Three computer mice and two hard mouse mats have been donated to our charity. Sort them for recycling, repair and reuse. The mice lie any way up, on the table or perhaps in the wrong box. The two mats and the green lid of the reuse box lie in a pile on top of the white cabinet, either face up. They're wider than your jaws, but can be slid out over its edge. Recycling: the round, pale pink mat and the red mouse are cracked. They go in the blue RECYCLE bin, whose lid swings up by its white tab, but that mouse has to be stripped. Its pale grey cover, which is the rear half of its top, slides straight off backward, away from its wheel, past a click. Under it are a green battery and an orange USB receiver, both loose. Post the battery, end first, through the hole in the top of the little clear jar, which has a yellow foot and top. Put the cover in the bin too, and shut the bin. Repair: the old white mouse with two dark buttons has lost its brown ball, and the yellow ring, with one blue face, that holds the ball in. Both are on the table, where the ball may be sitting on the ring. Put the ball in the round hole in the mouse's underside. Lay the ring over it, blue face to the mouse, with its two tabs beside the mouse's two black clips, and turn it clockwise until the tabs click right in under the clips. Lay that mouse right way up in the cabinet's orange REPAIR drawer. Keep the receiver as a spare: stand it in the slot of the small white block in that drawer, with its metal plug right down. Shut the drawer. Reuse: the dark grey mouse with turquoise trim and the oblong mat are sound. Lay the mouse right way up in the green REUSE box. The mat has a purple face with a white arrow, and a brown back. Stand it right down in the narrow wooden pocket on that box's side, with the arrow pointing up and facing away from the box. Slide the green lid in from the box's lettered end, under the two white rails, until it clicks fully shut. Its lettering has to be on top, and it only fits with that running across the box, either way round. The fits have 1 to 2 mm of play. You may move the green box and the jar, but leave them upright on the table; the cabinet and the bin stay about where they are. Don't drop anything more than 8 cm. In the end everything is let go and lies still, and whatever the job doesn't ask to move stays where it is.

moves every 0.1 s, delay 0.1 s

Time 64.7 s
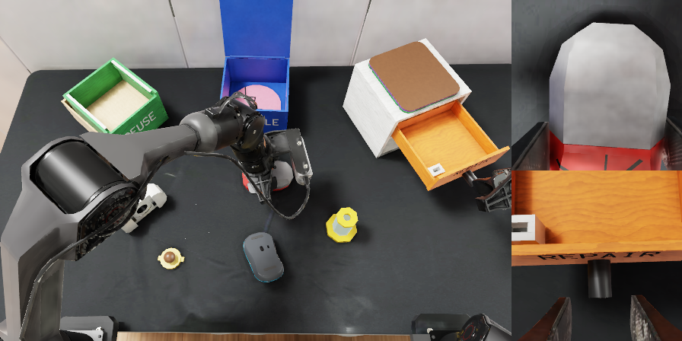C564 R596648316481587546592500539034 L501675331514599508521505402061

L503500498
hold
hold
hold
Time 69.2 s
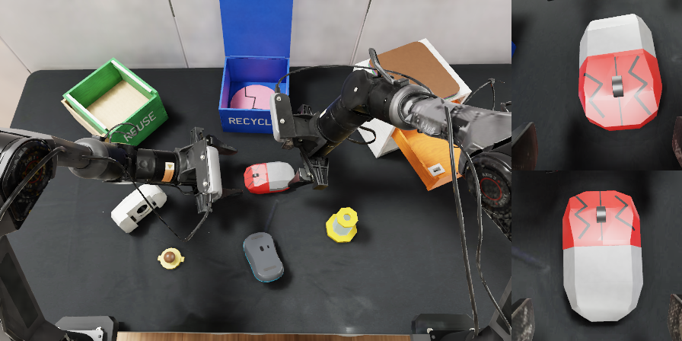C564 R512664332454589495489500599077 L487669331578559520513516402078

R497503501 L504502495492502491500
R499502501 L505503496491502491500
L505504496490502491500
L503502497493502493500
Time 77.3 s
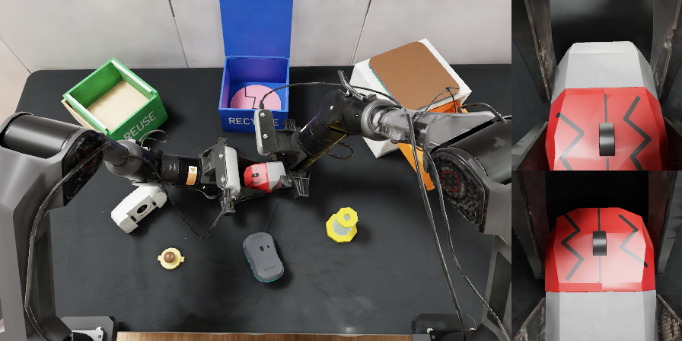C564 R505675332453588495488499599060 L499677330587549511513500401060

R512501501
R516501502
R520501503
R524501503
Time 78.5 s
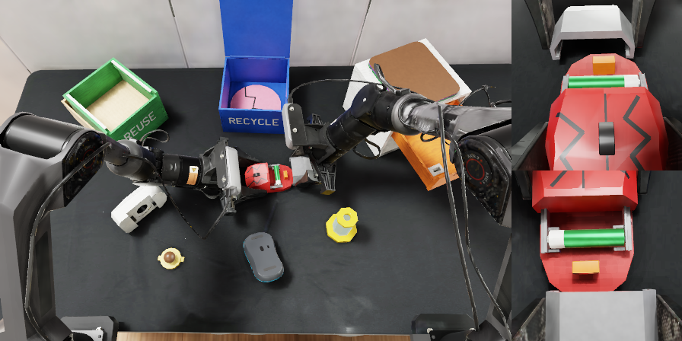C564 R519676335452588496490499599060 L500677330587549511512501401060

R512499497
R510498498
R507497497
R505496496
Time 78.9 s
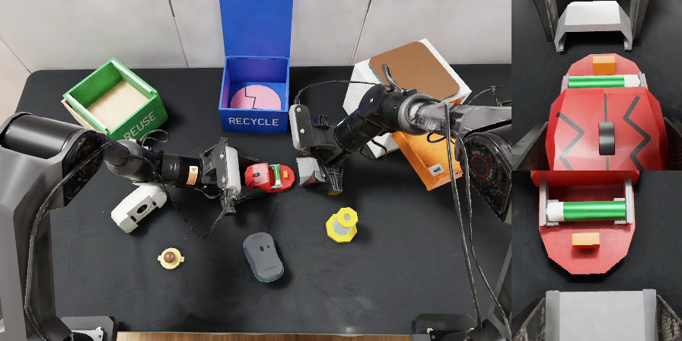C564 R521676335452588496490499599060 L500677330587549511512501401060

R503496495
R502496496
R502496496
R502497495
R502497496
R501498496
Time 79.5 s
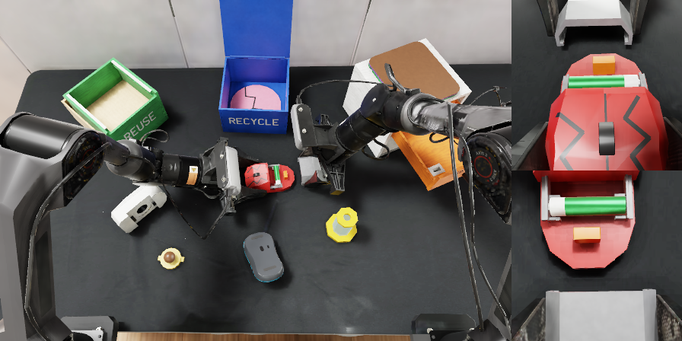C564 R522676335453588496489498599060 L500677330587549511513501401060

R500499498
hold
hold
hold
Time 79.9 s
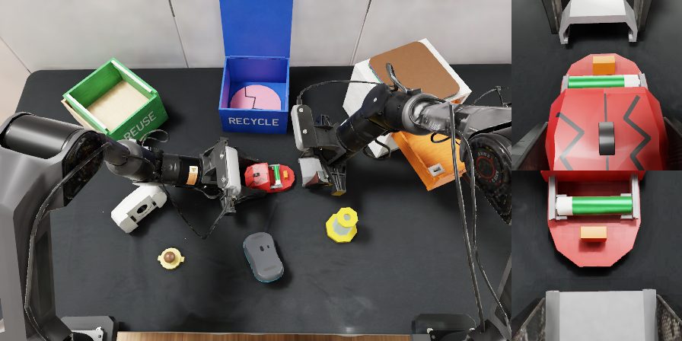C564 R522675334453588495489499599060 L500677330587549511513501401060

hold
R500485501500500499490 L500500500500500500519
R499470501 L500500500500500500519
R499472502 L500500500500499500512
R494470511499506498490
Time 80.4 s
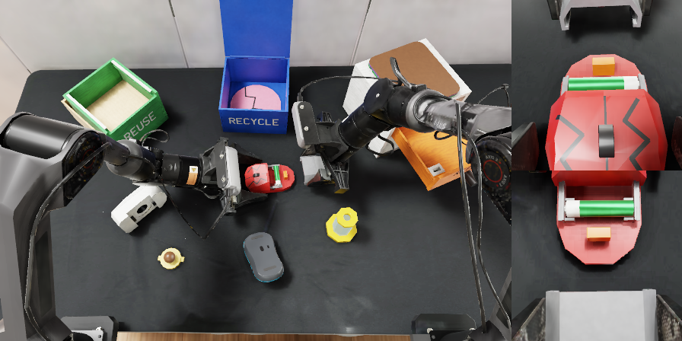C564 R523671334454589495488499599060 L500676330587548511512501401077

R489468518498510497490
R485464522498513495490
R483464525498517495490 L491496500
R482467527499519494490 L483492499
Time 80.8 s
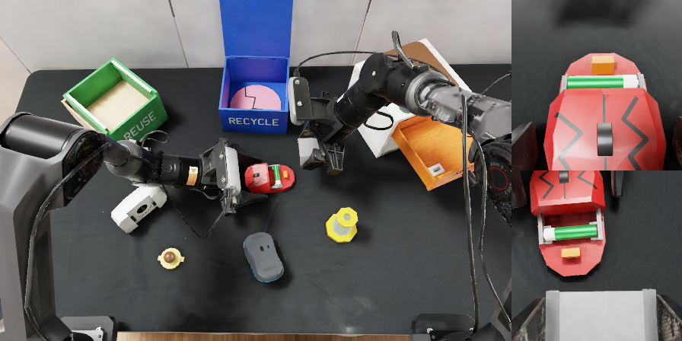C564 R520661339457590498497501600060 L499677330587549511513500401078

R485476522499517495490 L483490499
R484480524499519495490 L479487498
R483483526499521495490 L475485496
R481483529500525496490 L481489496
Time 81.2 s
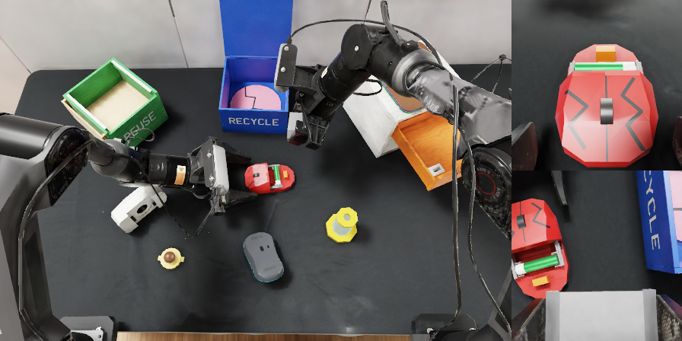C564 R515651348463593506517501599060 L493674330586549513514500401078

R481482530501526497490 L491494497
R481484529502527498490 L498497498
R482485529503527499490 L500498498
R482487528504526501490 L500498498
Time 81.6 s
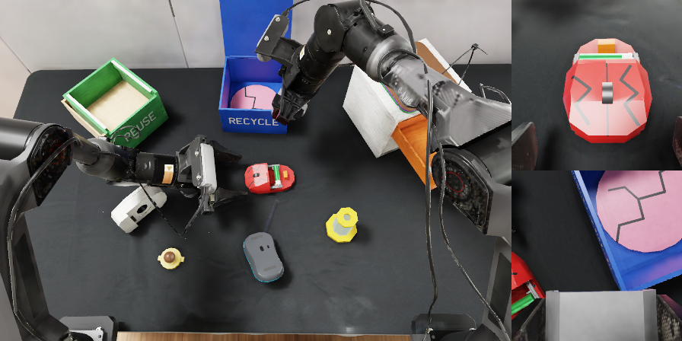C564 R509644358472594517547498588060 L490672330586548513515501401078

R482488528505526502490 L500498498
R483489527506526503490 L500498498
R483489526507526504490
R483490525507525505490
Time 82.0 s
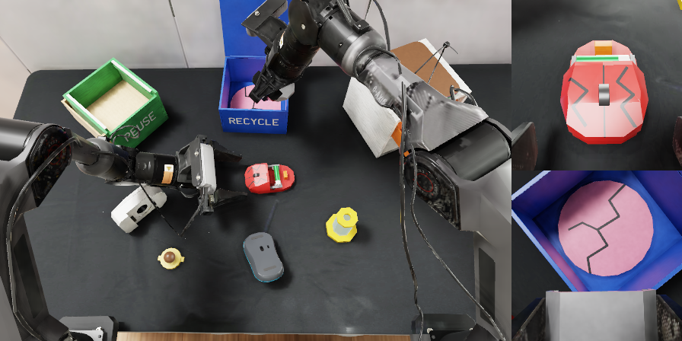C564 R504641366478593530570494571060 L490671329587548512514501401078

R483490526508525507490
R484492525508524508490
R484493525509524509490
R483494524509523510490
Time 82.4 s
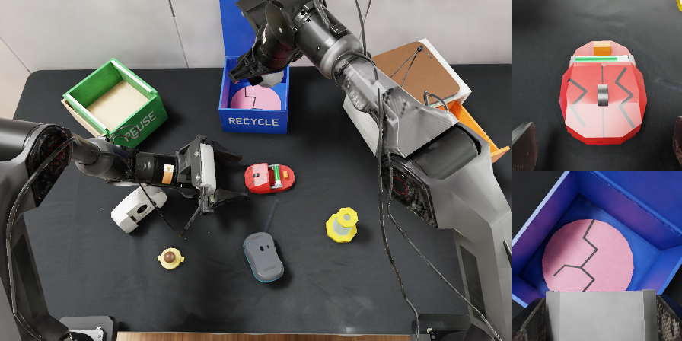C564 R501639373483589542587493549060 L490671329587548512514501401078

R483495523510520510490
R485495520509515509490
R486497517508511508490
R488499514507509507490
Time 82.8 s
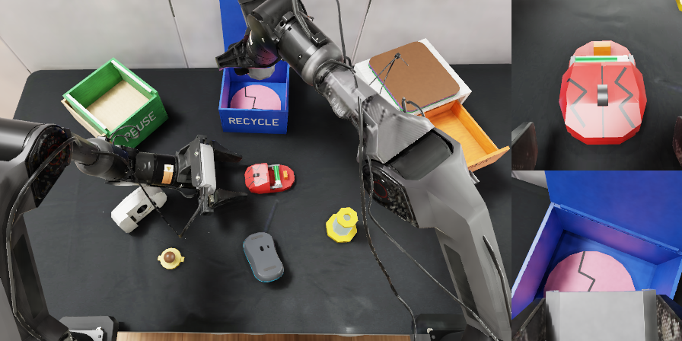C564 R498639378487585551595497530060 L490671329587548512514501401078

R488500513507508506490
R488500512507507506490
R488500512507506506490
R488500512507506506490
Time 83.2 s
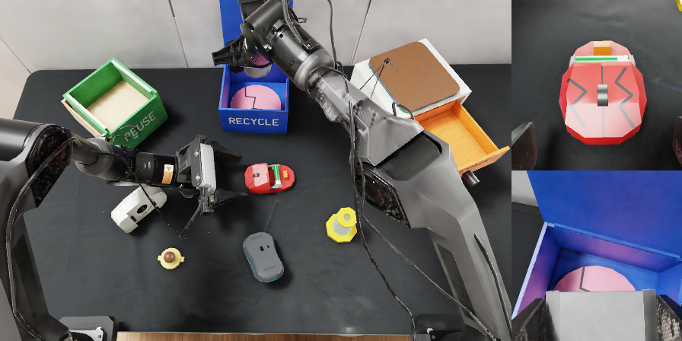C564 R497640380488583555597499522060 L490671329587548512514501401078

R489500510506504505490
R490499507505502504490
R490496506504500503490
R491496505504499503490
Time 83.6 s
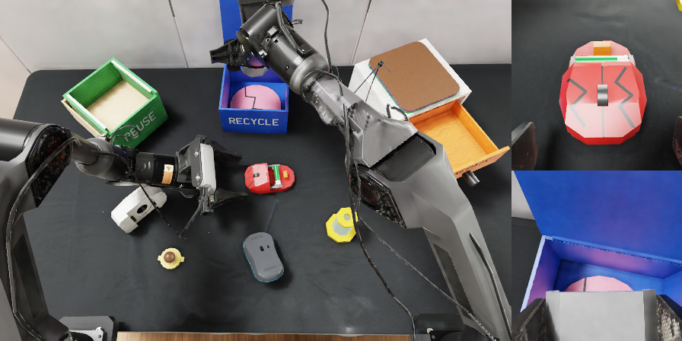C564 R496641382489581558598501517060 L490671329587548512514501401078

R492496504503499503490
R492497503503499502490
R493497502502499502490
R495498502
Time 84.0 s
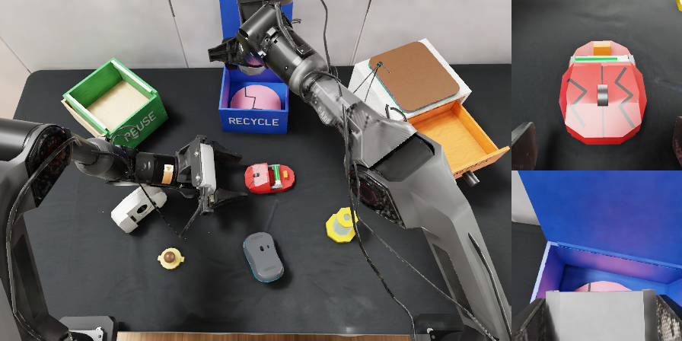C564 R495641383488580559598502518060 L490671329587548512514501401078

R497499502
hold
hold
hold
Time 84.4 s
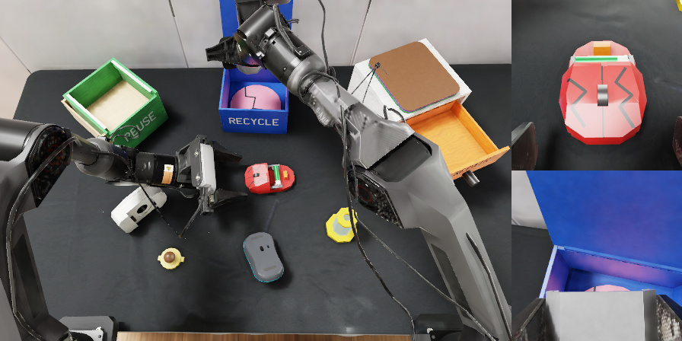C564 R494641383487579560598502518060 L490671329587548512514501401078

hold
R501515500
R501530501
R502528500
R503528501
